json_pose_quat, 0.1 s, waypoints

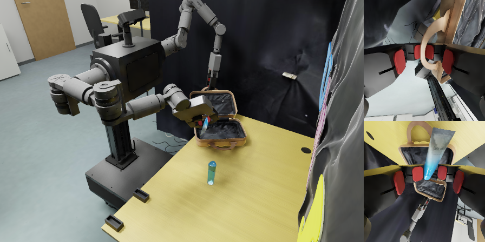R 417 151 184, 7 69 -72, -82 -37 -43, 9. L 181 596 113, 2 -25 -97, 57 -79 22, 2. Camera 933 -889 978, -46 68 -56, 83 56 0
{"right": {"position": [0.417, 0.151, 0.184], "rotation": [0.345, -0.815, 0.444, 0.144], "gripper": 0.009}, "left": {"position": [0.181, 0.596, 0.113], "rotation": [0.124, 0.947, 0.296, -0.029], "gripper": 0.002}}

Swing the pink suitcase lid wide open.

{"right": {"position": [0.414, 0.157, 0.180], "rotation": [0.340, -0.812, 0.451, 0.149], "gripper": 0.000}, "left": {"position": [0.180, 0.596, 0.109], "rotation": [0.125, 0.947, 0.296, -0.033]}}
